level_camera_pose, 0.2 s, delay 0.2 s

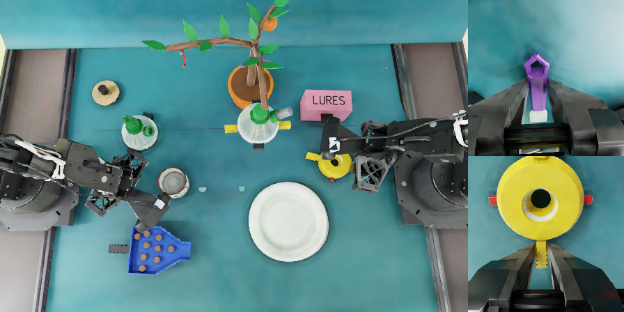R 293 769 185, 0 100 0, 23 0 97, 12. L -263 782 145, -20 97 15, -61 -1 -80, 17. Camera 796, 0 97 26, 100 0 0
R573692296500600500523500597012 L434695286480597515439499420017

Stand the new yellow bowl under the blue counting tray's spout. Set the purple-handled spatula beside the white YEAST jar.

R564685289479598501514502599000 L436681290485598509431496428000
